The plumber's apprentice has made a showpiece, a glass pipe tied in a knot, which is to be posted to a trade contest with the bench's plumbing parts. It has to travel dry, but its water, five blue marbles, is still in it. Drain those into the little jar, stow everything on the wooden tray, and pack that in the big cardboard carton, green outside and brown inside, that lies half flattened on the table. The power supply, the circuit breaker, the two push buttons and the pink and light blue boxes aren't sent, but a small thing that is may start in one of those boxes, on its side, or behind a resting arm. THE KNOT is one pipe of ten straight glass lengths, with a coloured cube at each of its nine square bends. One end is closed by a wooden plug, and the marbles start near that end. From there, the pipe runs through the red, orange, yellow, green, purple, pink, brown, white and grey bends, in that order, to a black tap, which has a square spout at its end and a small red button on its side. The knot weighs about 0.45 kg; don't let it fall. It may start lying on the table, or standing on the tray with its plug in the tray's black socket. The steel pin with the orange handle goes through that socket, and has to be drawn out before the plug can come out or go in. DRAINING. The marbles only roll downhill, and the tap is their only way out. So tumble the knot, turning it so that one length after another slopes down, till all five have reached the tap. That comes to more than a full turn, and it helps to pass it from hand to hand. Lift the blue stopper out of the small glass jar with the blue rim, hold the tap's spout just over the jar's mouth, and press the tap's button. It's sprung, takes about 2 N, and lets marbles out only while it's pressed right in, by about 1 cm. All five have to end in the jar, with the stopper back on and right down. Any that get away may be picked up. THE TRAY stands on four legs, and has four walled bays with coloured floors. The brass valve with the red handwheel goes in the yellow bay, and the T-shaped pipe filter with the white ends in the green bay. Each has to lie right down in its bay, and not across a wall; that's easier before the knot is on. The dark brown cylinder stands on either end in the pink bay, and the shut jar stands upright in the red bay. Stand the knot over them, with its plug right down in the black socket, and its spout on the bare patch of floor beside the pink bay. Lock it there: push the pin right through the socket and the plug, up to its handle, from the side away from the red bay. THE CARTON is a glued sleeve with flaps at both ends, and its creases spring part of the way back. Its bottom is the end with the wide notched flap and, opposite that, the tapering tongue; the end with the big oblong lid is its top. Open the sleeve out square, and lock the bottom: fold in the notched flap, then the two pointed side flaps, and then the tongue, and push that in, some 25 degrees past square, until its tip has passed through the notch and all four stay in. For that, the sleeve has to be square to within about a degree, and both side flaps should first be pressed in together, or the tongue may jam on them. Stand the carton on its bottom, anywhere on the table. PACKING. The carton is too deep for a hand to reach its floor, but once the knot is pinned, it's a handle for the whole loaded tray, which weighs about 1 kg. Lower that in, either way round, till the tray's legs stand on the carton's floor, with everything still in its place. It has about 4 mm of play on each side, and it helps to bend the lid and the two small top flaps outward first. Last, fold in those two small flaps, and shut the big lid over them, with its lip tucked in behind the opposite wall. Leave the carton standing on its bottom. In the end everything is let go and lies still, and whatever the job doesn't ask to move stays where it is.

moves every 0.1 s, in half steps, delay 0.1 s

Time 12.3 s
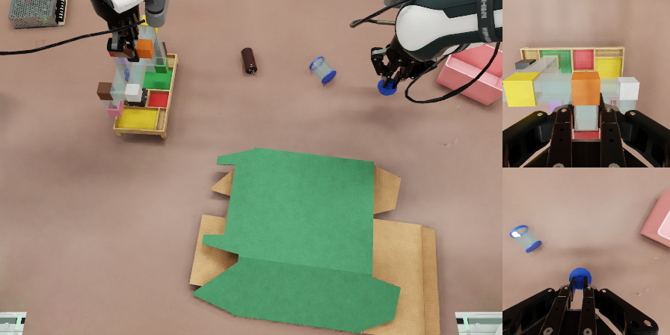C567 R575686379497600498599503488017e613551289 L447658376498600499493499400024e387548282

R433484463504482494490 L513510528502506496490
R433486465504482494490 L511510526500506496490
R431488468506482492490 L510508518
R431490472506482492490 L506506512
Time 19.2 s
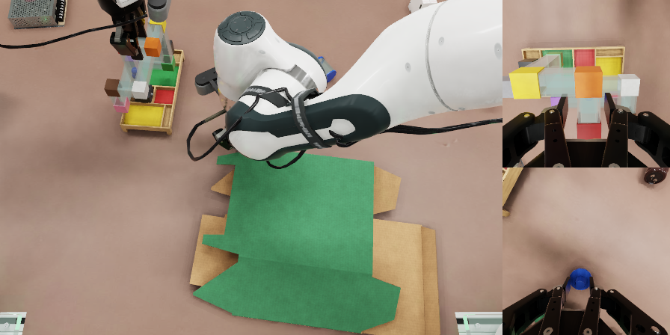C567 R500704352501600500587500549039e582574294 L449658380500600500490500400050e387550285

R494502506 L498508498
R496498504 L498510498
L498510498
L498510498
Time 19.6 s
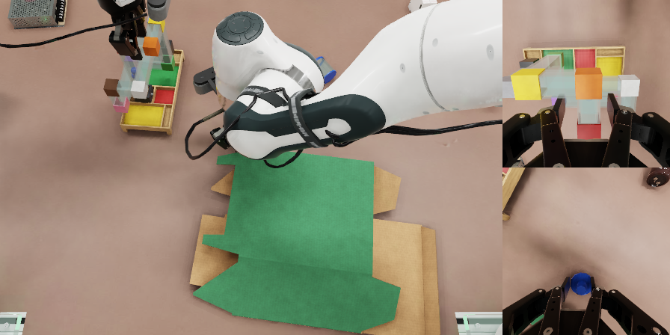C567 R498704353500600500587500549039e581575294 L449658380500600500490500400050e387549285

R502498496 L498508498
R504498496 L500506500
R504498496 L502504500
R504498496
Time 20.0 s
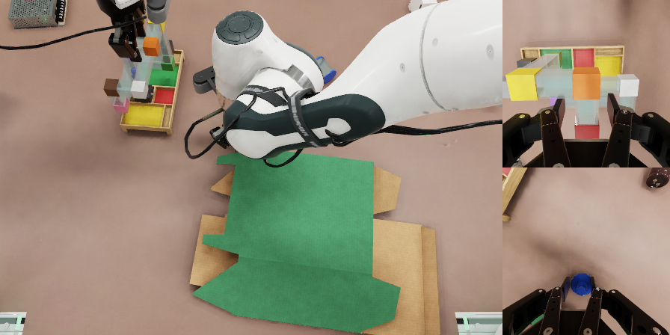C567 R498704353500600500587500549039e581575294 L448659380500600500490500400050e387549285

R504498496
R504498496
R502498496
hold
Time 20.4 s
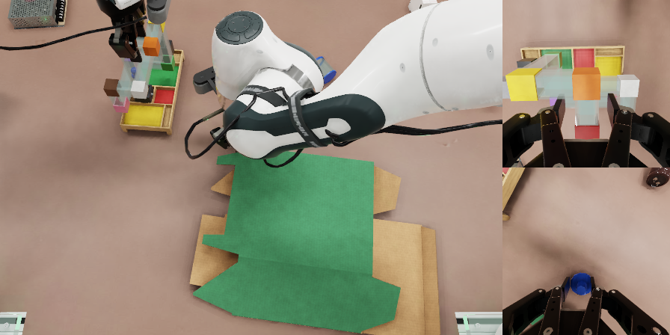C567 R498704353500600500587500549039e582574294 L448660380500600500490500400050e387549285

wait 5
R502482498 L500486500
R502468500 L500472500
R512450512 L484452502
R522438522498500498500 L470434501
R539440541496498498500 L440434497498500498500
R553450557492498498500 L414440494496502494500
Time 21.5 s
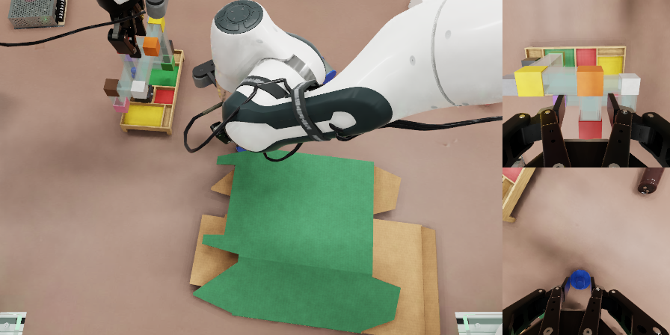C567 R501697355502600500587498550039e584572294 L447655381501600501491501400050e386548283

R549466557492500500500 L412456492496502494500
R549482561490500500532 L402482488496504488500
R547490561490500500532 L402502482496504484500
R547494565488498500532 L400514480496504478500
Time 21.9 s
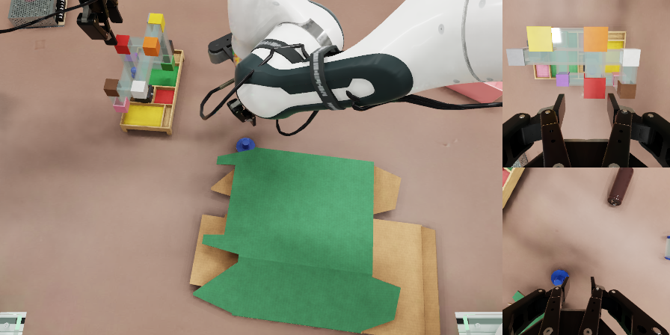C567 R511692365505600498586497551051e588570296 L436651383507600499492499400050e382546280

R529498551490500502521 L420510482498504484500
R529502555490500502508 L428514482500504480500
R531506561490500502500 L440516483501504476500
R537506569490500500500 L440522485501504470500
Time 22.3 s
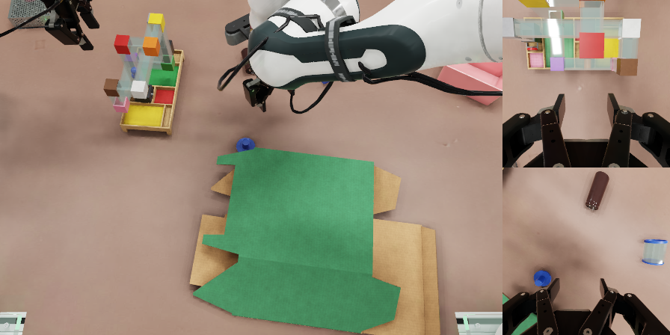C567 R519689372507600494585497552071e590571299 L426655383519598497492499400050e377545279

R525508557490500502500 L446516485500504478500
R527508563490500502500 L454516487501504476500
R531508567490500502500 L468512489501504474500
R538506575490500502500 L474514491501504468500
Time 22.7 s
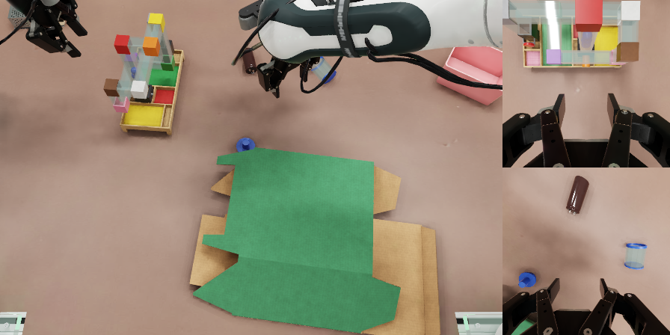C567 R526688381510599491585497553071e592575303 L419660382532595496492498400050e374544279

R525508561492500502500 L478510492503504476500
R529510565492500502500 L482514496501504476482
R531510567492500502500 L490516498501504474482
R536508575490500502500 L496520500499504468482
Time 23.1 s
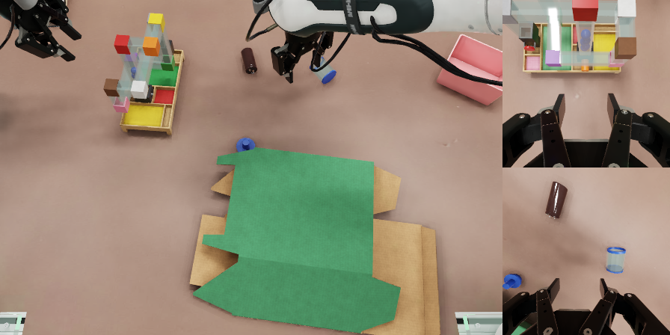C567 R534687389512599488584497554071e594580307 L417662382545589496493500400035e372545280

R525508563492500502500 L496518498499504474500
R529514567492500504500 L494522498497506470500
R533520569492500502500 L496522500497506462500
R525522559494500502500 L500514500499506464500
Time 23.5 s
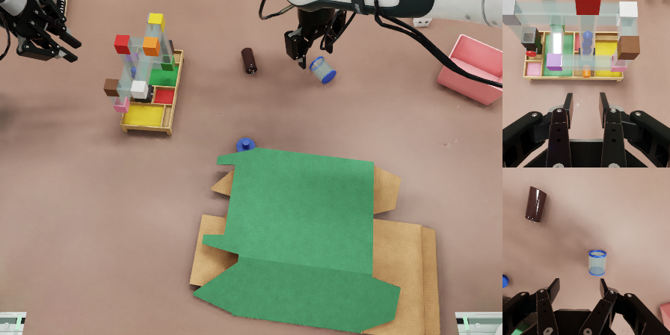C567 R541686398514598484584497555071e594587312 L416666382557582495493499400032e370547284

R521530554494500504500 L500520506499506460500
R515536546496500504500 L504524508499506458500
R505532532 L516534510499506460500
R496526522 L524544513499506464500
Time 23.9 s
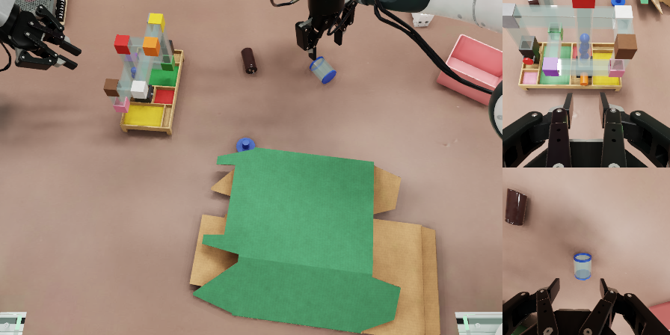C567 R547689404514597482584498555071e595595315 L414670381571570494493499400032e366550290

R490518514 L538554513501506474500
R488510508 L546554511502506482500
R488508506 L542538511502504488500
R488508504 L538532513504504492500
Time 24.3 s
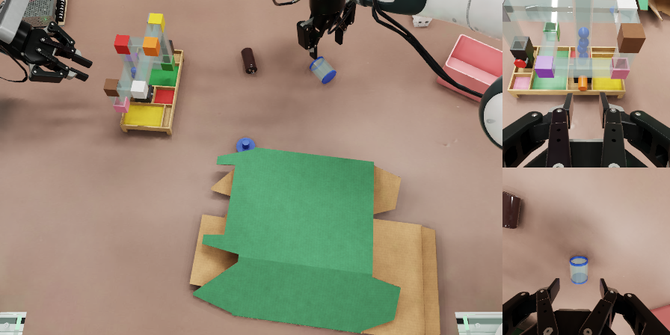C567 R547689405514597482584498555071e595599316 L419680381577563492492497400032e364556297

R490510504 L530524513506502494500
R492510502 L528520513506502496500
R496508502 L526520511506502496500
R498504500 L522514510506504496500
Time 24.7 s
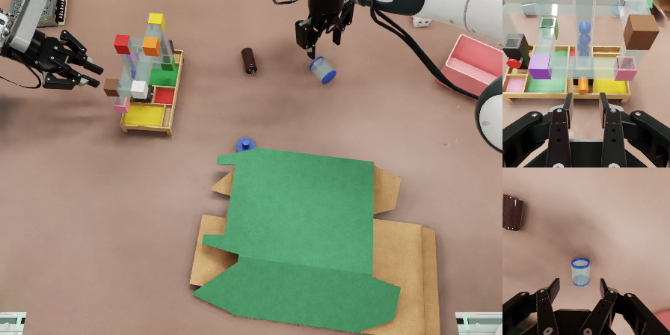C567 R545691405512597481584500555071e594600316 L422685381578563492492497400032e364559300

L520512512506504496500
L518510512506502496500
R502496500 L518510512506502496500
R502496500 L520512512506502498500
